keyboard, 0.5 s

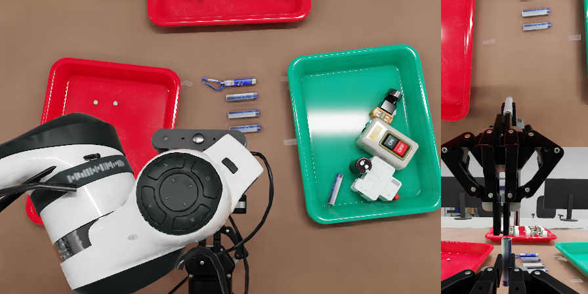R -33 756 -2, -1 1 100, 100 0 1, 12. L -39 706 3, 0 100 -1, 100 0 -1, 8. Camera 865, -2 99 14, 100 2 0

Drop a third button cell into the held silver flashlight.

R> x12 L> f1 x8
